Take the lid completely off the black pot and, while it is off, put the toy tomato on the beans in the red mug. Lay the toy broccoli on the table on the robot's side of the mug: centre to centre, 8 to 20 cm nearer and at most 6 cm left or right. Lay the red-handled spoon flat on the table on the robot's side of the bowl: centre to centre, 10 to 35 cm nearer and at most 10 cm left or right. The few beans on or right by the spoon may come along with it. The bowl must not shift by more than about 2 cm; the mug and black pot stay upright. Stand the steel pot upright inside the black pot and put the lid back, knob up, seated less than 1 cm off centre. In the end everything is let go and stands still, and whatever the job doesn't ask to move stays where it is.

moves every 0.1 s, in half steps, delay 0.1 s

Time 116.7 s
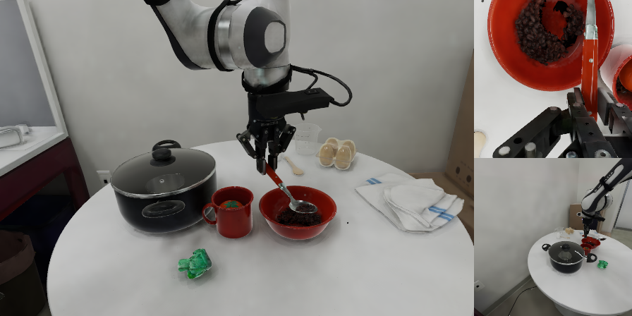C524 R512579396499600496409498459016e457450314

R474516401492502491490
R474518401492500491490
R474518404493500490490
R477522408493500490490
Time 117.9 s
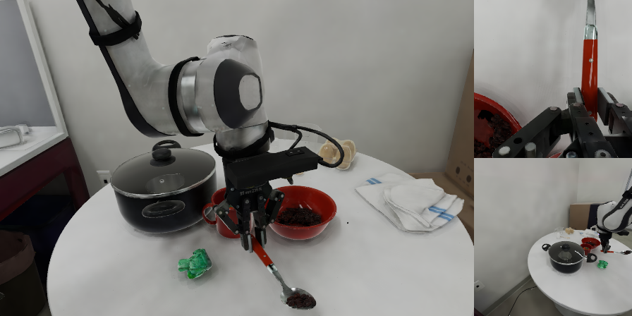C524 R502596358506598480409497459016e454443310

R499530502
R504532508
R504532511
R506532509
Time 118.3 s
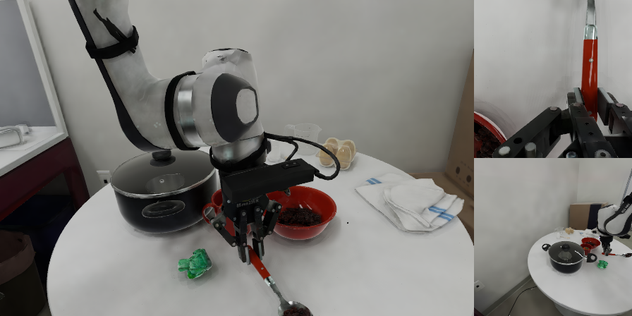C524 R501600356507598480409498459016e454445312

R507530510
R509528514
R511526516
R511526516
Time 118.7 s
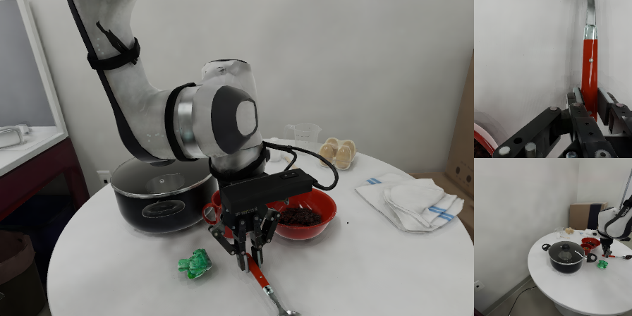C524 R501603355506598480409498459016e455447313

R512522517
R512516517
R513512520
R513510520
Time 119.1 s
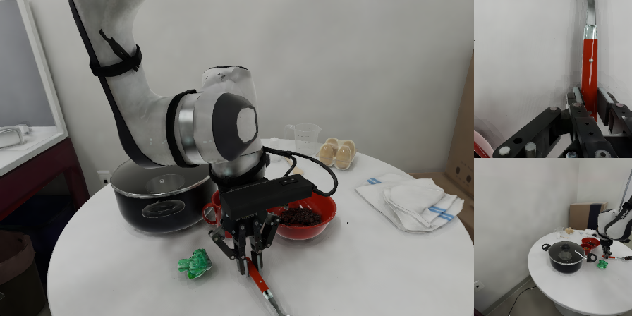C524 R501605355506598480409498459016e456448314

R511508518
R512508517
R509508514
R506506509
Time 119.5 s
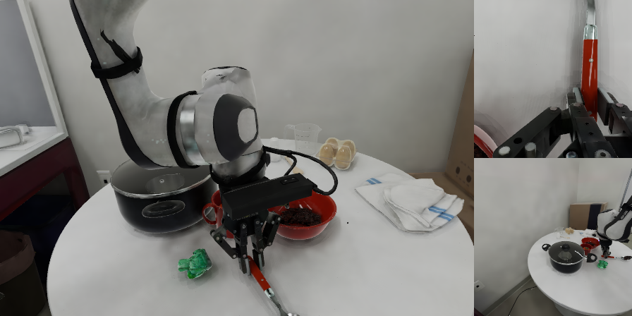C524 R502605357508598481409500459016e455449314

R504504505
hold
hold
hold
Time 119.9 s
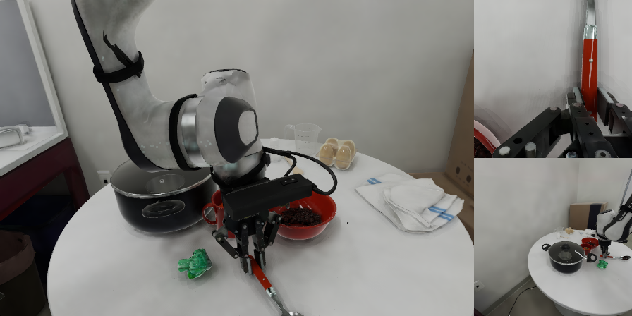C524 R502606358509598481409500459016e455449315

hold
R498498499499500502540
R498498499499500502540
R498498499499500502540
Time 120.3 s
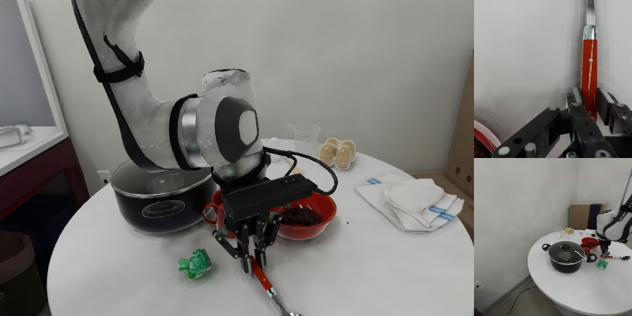C524 R502606358509598481409500459026e455449315

R498498499499500502540
R497498498499500502538
R497498498499500502529
R497498498499500502520
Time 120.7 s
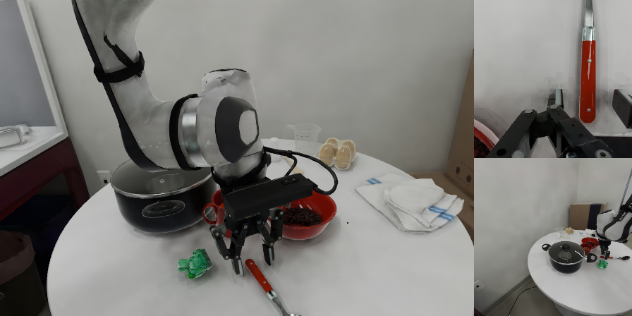C524 R502606358509598481409500459060e455449315

R497498498499500502512
hold
hold
hold
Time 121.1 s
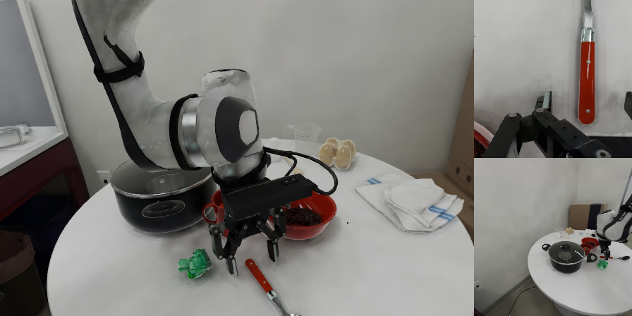C524 R502606357509598481409500459072e455449315

hold
hold
hold
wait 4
R500484500
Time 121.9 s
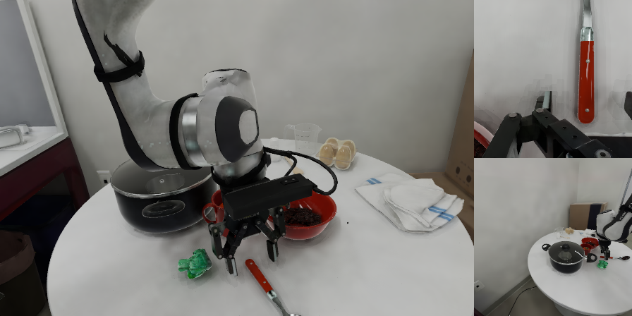C524 R502606357508598481409500459072e455449315

R500472500
R500450500
R497432498
R494396495
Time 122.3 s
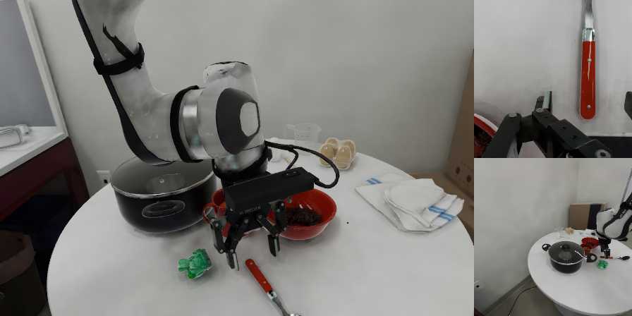C524 R503601358509598480409500459072e454446313

R492364491
R488340489
R485330486
R482378484
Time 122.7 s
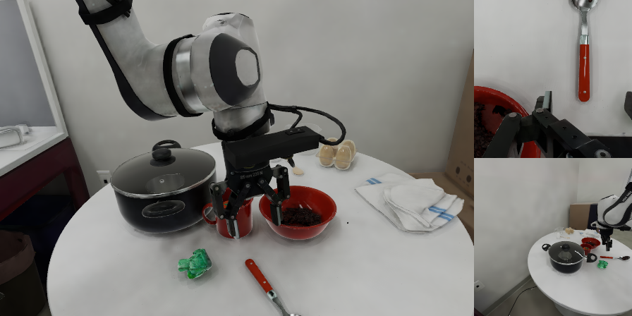C524 R505581359509598480409500460072e449436306

R482430484
R482478484
R485504486
R489512492
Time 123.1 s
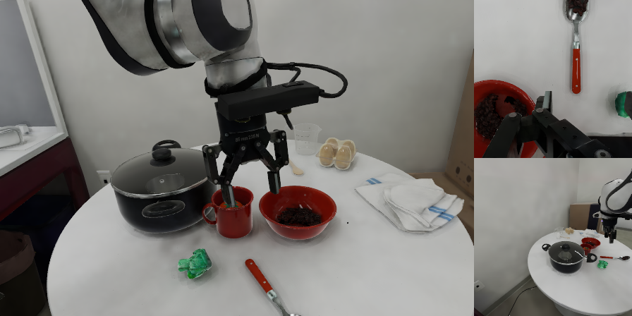C524 R503571358509598480409500459072e443429301

R492508497
R497506500
R499502504
R502502504
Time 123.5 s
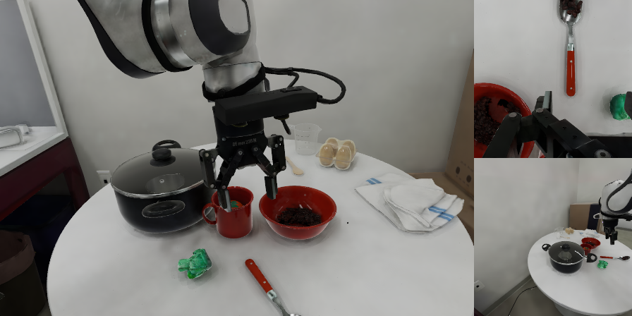C524 R502572357508598480409499459072e443429301

R502502504
hold
hold
hold
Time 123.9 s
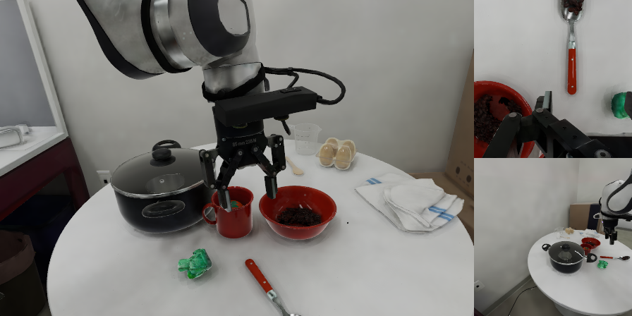C524 R502572357508598481409500459072e443429301

hold
hold
hold
hold
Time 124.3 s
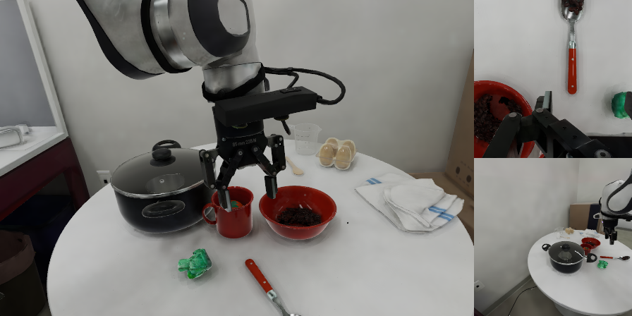C524 R502572357508598481409500459072e443429301

hold
hold
hold
hold
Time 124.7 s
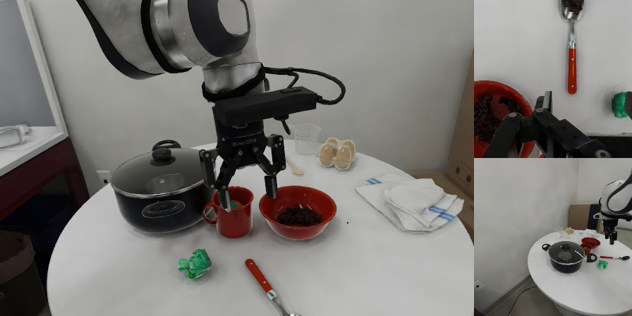C524 R502572357508598481409500459072e443429301

hold
hold
hold
hold
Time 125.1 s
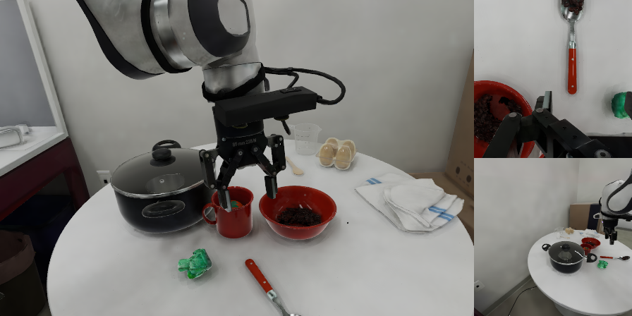C524 R502572357508598481409500459072e443429301

done
